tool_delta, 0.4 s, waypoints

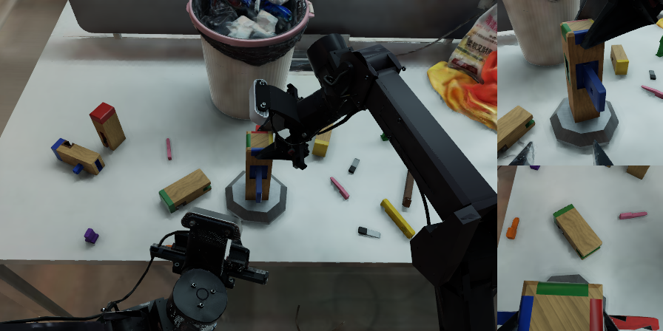R 34 530 428, -70 71 0, 1 0 100, 48. L -30 544 275, 24 25 94, 97 0 -25, 36. Camera 716, 2 81 58, 100 -2 0

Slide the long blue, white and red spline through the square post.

R499499500501500500490 L506499509491497505536
